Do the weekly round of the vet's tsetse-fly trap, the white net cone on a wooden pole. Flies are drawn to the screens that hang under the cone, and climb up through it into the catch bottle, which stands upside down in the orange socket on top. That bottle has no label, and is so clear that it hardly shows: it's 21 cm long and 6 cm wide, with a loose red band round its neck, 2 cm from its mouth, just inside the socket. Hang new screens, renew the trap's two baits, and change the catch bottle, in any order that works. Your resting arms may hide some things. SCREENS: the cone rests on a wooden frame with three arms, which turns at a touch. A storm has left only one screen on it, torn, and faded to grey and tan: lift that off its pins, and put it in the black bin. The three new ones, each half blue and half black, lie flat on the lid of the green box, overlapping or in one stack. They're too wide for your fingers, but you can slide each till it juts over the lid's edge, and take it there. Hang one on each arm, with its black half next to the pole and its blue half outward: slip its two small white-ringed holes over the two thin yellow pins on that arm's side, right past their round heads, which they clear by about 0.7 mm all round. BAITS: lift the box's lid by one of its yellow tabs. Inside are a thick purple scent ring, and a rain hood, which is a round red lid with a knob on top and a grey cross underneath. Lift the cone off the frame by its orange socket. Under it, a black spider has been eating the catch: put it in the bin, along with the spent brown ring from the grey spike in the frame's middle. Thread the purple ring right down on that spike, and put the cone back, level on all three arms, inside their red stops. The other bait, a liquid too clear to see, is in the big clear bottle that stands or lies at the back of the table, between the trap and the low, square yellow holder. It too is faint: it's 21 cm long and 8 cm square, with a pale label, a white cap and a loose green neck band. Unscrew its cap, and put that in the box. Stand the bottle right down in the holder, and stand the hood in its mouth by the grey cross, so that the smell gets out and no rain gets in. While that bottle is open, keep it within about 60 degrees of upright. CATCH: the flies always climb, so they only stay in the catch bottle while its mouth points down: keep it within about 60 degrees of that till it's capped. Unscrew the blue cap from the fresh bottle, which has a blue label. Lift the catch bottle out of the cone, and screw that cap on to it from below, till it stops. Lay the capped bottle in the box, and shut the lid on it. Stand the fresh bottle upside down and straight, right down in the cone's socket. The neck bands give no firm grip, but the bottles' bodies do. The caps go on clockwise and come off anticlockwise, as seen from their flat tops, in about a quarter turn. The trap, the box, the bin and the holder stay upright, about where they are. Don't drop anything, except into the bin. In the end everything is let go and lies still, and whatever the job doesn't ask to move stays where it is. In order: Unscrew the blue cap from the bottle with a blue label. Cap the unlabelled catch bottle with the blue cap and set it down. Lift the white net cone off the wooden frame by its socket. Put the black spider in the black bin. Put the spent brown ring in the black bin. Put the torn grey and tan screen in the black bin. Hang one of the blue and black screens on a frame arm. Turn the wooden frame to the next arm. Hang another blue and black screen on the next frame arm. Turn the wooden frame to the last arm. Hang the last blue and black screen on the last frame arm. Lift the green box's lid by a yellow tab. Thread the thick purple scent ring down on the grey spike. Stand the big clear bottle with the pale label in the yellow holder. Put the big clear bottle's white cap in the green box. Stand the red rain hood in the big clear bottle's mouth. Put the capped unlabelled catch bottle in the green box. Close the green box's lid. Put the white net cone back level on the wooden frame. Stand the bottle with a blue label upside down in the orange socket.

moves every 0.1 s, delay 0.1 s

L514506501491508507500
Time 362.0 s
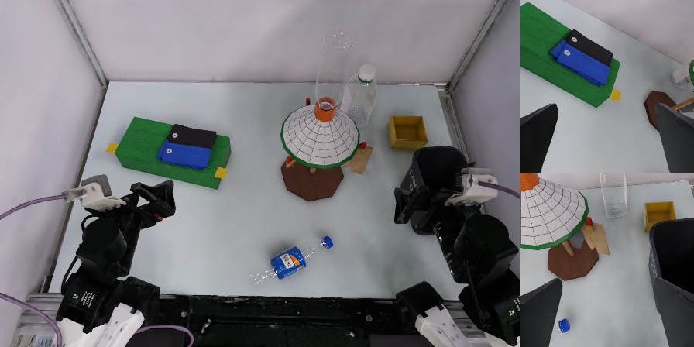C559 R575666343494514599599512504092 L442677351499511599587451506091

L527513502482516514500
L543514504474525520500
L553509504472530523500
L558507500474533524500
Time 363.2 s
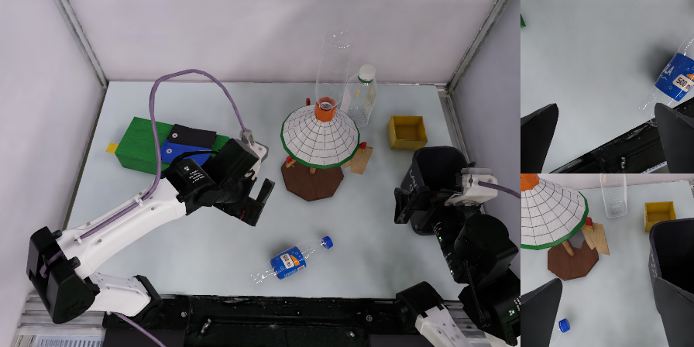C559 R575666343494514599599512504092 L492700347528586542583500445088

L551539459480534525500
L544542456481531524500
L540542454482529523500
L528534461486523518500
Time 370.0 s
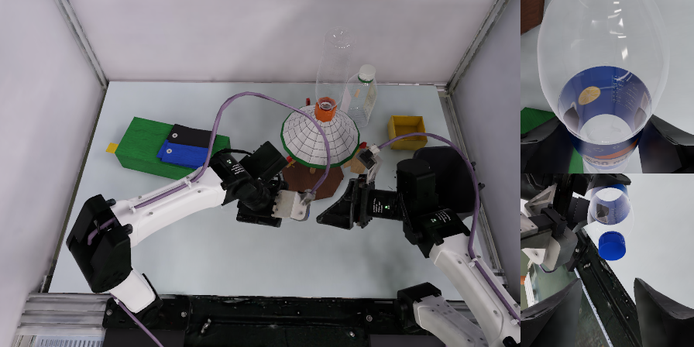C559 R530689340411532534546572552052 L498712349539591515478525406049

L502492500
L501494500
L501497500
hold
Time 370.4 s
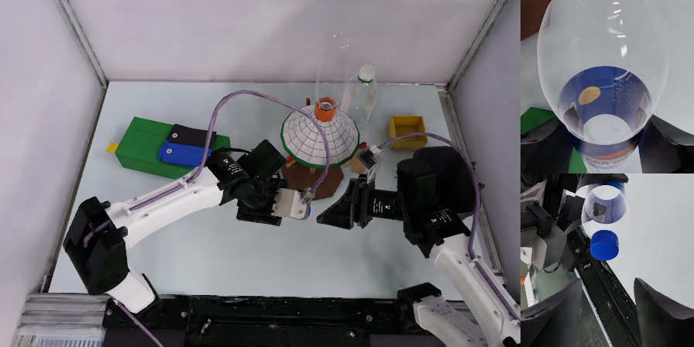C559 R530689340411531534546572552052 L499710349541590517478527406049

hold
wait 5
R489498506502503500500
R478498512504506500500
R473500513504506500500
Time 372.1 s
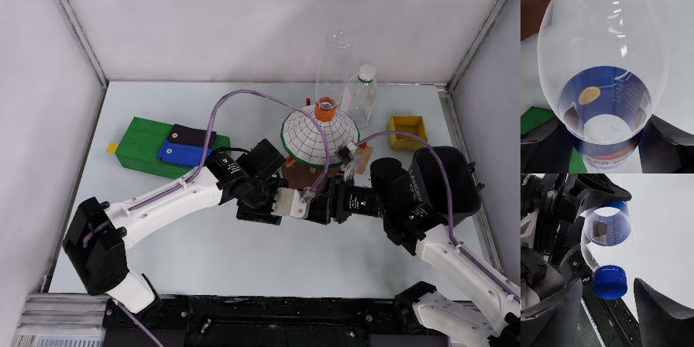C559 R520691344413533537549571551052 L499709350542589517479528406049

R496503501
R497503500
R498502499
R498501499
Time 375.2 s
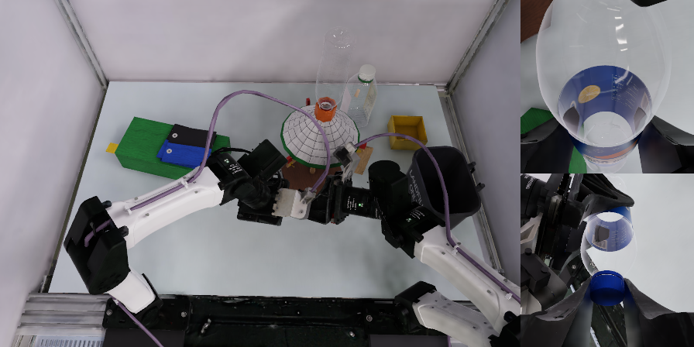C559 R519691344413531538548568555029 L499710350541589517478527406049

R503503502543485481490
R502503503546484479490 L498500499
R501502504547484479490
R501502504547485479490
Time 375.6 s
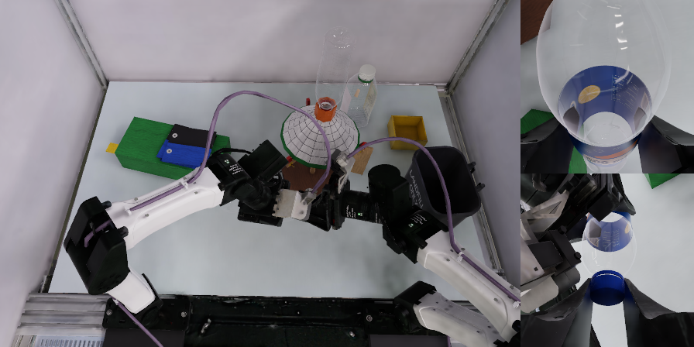C559 R519692342411529536544535582029 L500710349542589516478527406049

R502502505547485479490
R502502505546485479490
R502503504546485479490 L500502501
R503505504546485479490 L500503501
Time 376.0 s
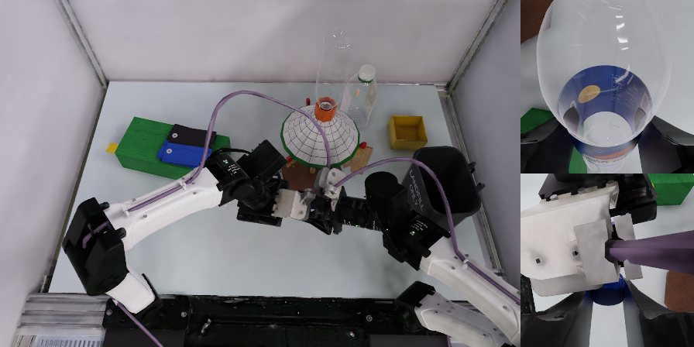C559 R518692340410529533531489594029 L499709349542589516478528406049

R503505503547484480490 L500503501
R504510497543483480490 L500503501
R506515492538482479490 L500503501
R514513488529485482490 L500502501
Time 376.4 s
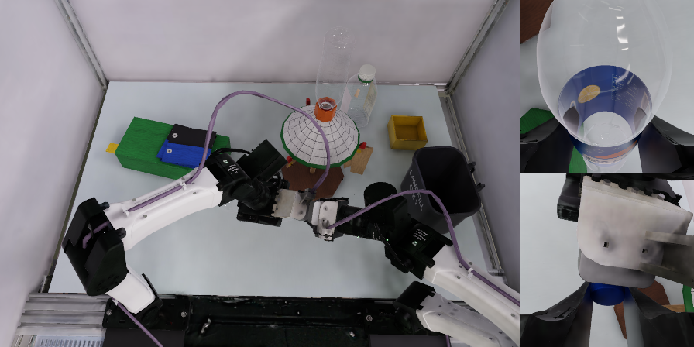C559 R519693339410530531511446584029 L499709349542589516478527406049

R522510485521488485490 L500502502
R530502488513494490490 L499502503
R533495493508499494490 L499502503
R524500499503502495490 L498503500
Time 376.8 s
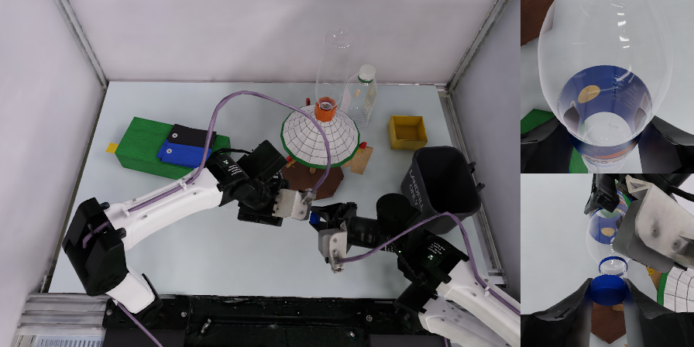C559 R525691335409530529497427568029 L500709349543589517478529407049

R513503501501502495490 L498503497
R504506502499501495490 L498503496498501502490
R502503503500501496490 L498503496498501502490
R501500504501501497490 L498503496
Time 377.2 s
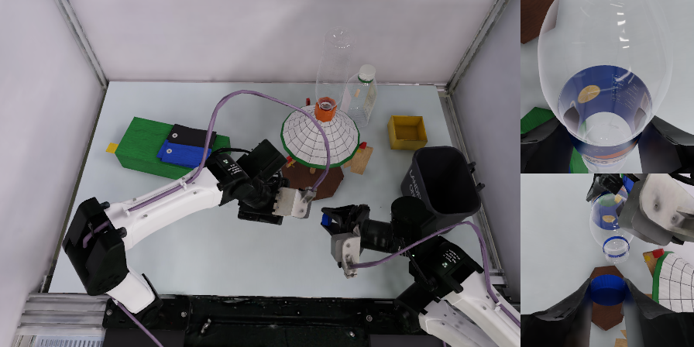C559 R530691334410531530497426567029 L500709350542589518479529407049

R501499505501502498490 L498502496
R501498505 L499500497
R501496505 L499500497
R501494504 L500500498
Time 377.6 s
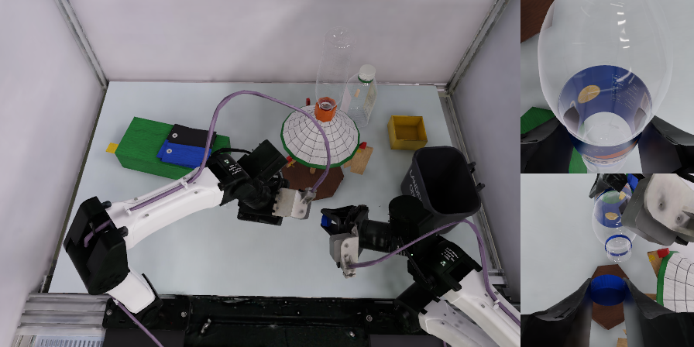C559 R530693334410533530495426568029 L499710350541590517479528406049

R501495503 L501499499
R501498502 L502498500
R500500501 L502498500
L502498500
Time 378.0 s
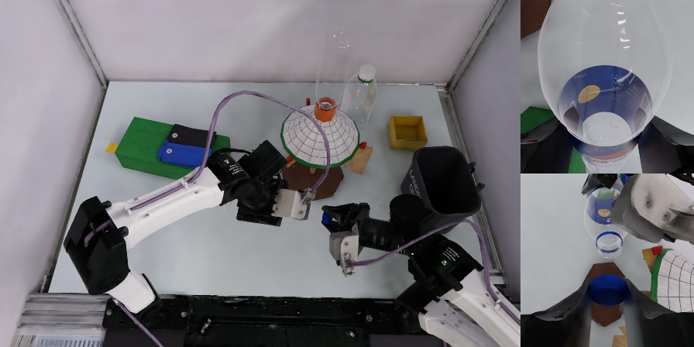C559 R530691335411533532496425567029 L499710349540590517478527406049

L502498500
L502498500
L502498501
R505481504513500504490 L502498501
R510463508526501509490 L502498501
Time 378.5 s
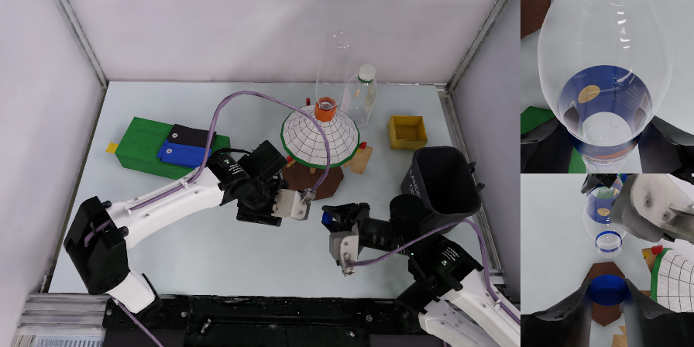C559 R530691335411533532496425566029 L499710349540590517478527406049

R516442513540504513490 L502498500
R520431516547506515490 L502498500
R518427516549507513490 L502498501
R516426517549508511490 L501498501
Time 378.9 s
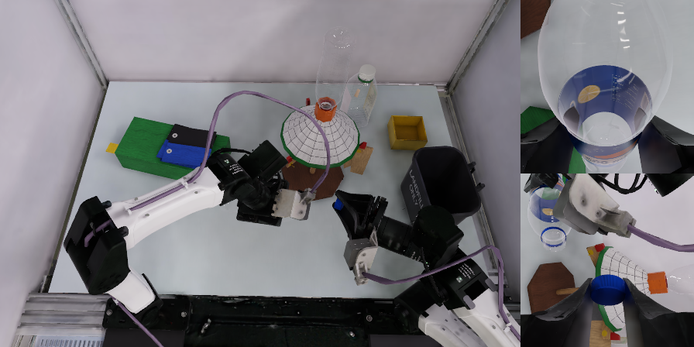C559 R535675339411509544509407536029 L499710349540590517478527406049

R515422513550509511490
R517416508551510511490
R518413502552511512490 L508508488489491505490
R519414499551512513490 L516515476479482510490
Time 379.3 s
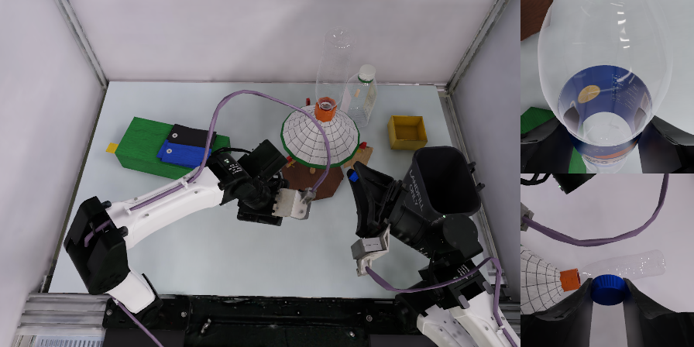C559 R539653344415478549520402490029 L499710349541590516479527406049

R519423497547512513490 L534525467472475516490
R519431496544512513490 L543534457469472521490
R518447497535511511490 L543539453472470525490
R516459497527510510490 L538540450476469526490
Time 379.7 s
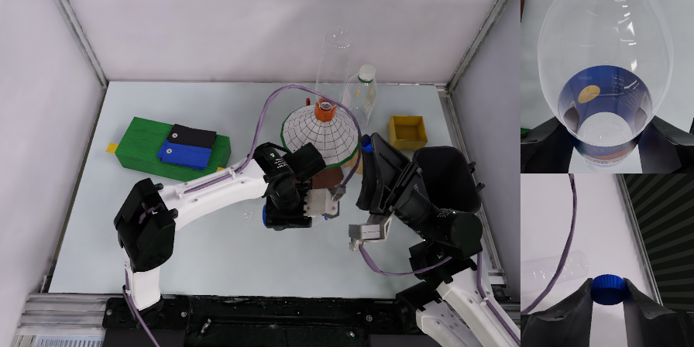C559 R541634348422452541526416452029 L514716343527596502493504400049

R515470493519508508490 L533542453482473524490
R515476491514506507490 L533542457487477520490
R514482491509505505490 L517540468491484516490
R512487495506505504490 L501537478494488513490
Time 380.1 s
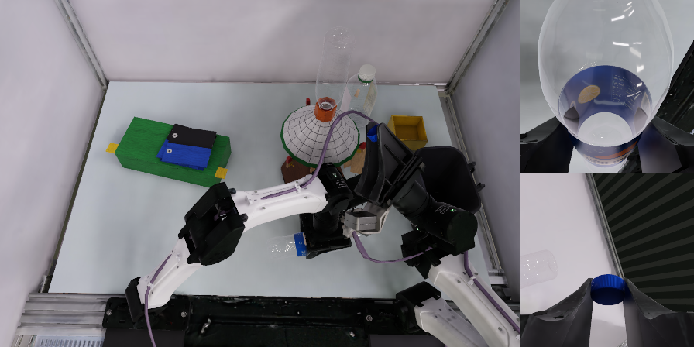C559 R542628348426443536527427438029 L531731331509599489513488402049

R510491498503504503490 L487526487496492510490
R509493500502504503490 L485519494498494507490
R508494500501504503490 L486514496498496506490
R506496501501503502490 L489511497499496505490
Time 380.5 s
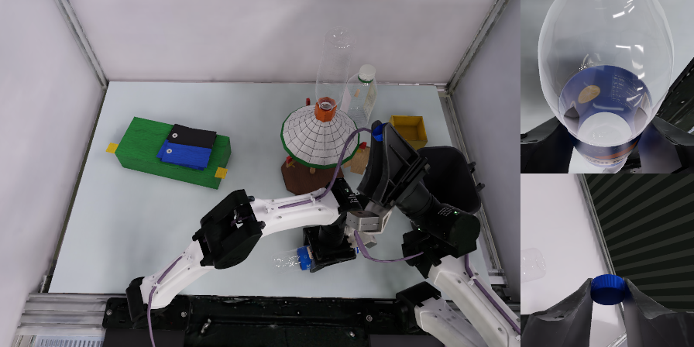C559 R544626347428440535527429435029 L532738326503599486519486403049

R503498501 L491507498499497504490
L491507498499497504490
L490506498499497504490
L490506498499497504490
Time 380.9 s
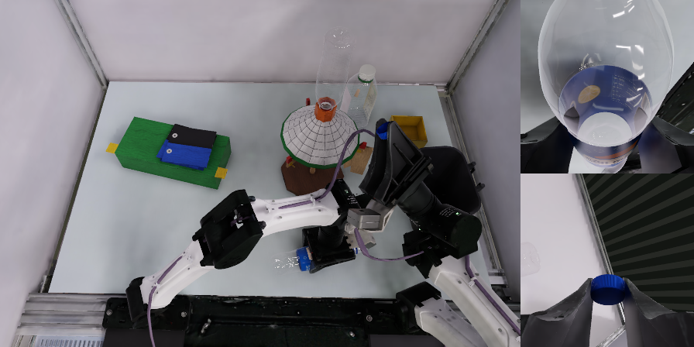C559 R545625347430439536526430433029 L531739326502599486520486403049

L491505498499498504490
L494503499
L497501501
L497501501
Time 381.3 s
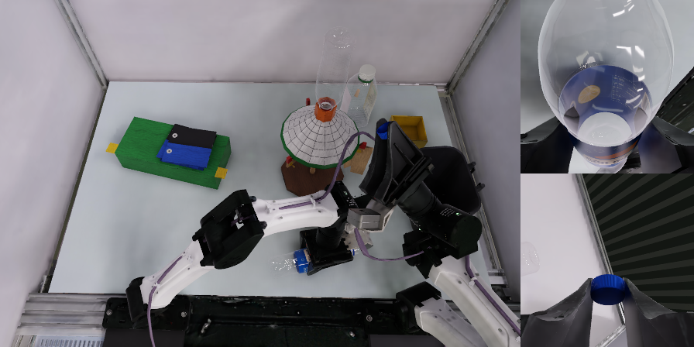C559 R545625347430439536526430433029 L530740325500599485522485404049

L498500501
L498500501
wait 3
L499500500500500500528
L499500500500500500528
L499500500500500500526
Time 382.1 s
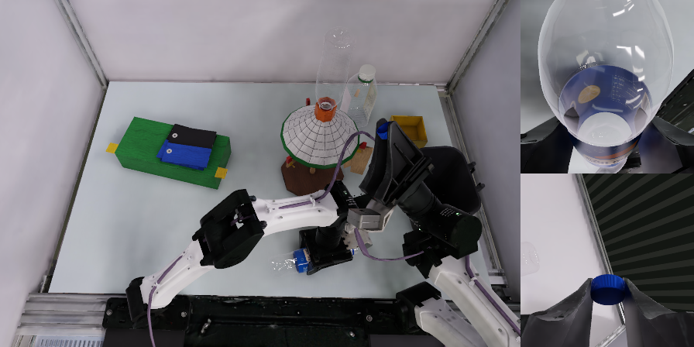C559 R545625347430439536526430433029 L530740325500599485523485404061

hold
hold
hold
hold
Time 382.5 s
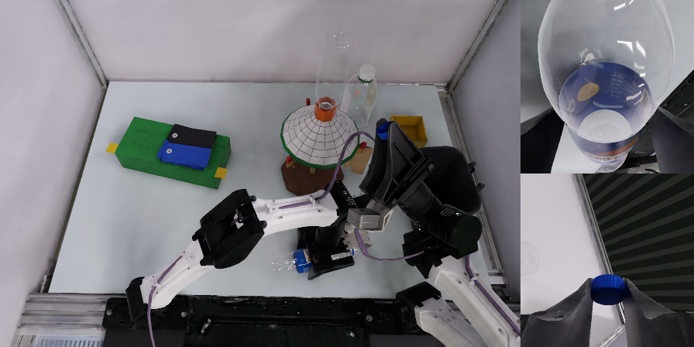C559 R545625347430439536526430433029 L529741325500599485523485404075

L496484503500500502500
L492468505499500504500
L501451513503499497500
L512442520507498489500
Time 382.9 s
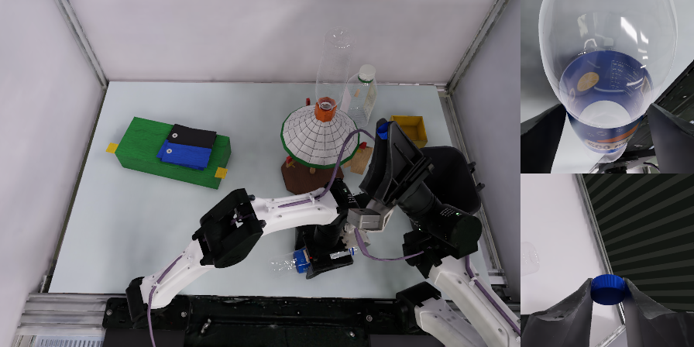C559 R545625347430439536526430433029 L528737326498599484524485404075

L496440517511496484500
L480432513514494479500
L463425511519490472505
L461424515523487464505
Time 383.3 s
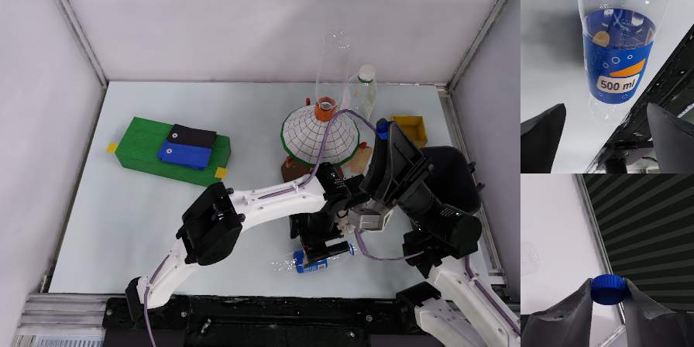C559 R545625347430439536526430433029 L523724329506599489527488405076

L479430529527484459506
L497436541528482457500
L521435555528482457505
L532434562527483459500
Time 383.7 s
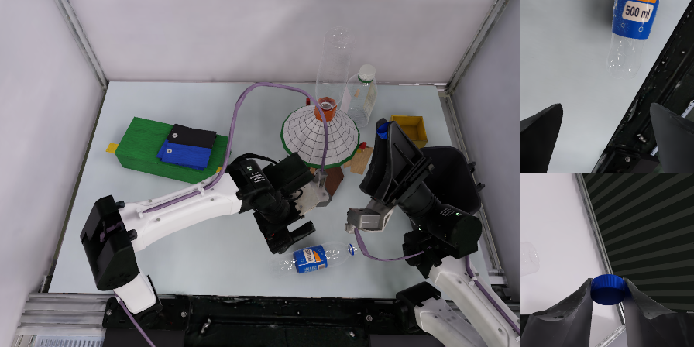C559 R545625347430439536526430433029 L509704333540591513539496408082

L540426567527485460505
L541419568527486461500
L540413567528487462500
L539405566529487461500
